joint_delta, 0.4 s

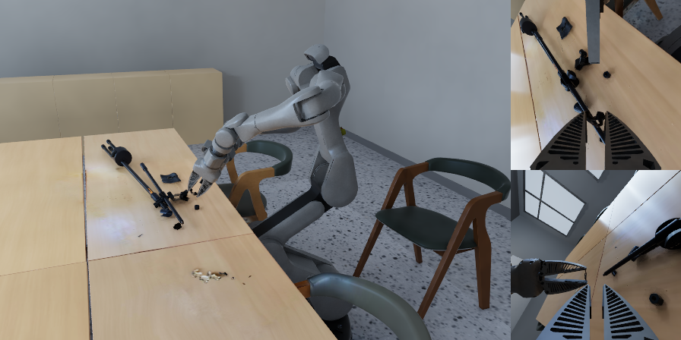R joints -90 -41 -1 -122 90 -40 2, 318 -24 138, 55 78 -30, 30 -52 -80, 21. L joints -34 71 127 -128 -12 16 -29, 365 84 137, 34 -48 -80, -77 35 -54, 32. Base. Camera 492 1762 831, -20 -92 -34, -98 21 0

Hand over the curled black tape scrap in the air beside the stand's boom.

R572564419531429500503501 L513493482491493508508497 B500500500
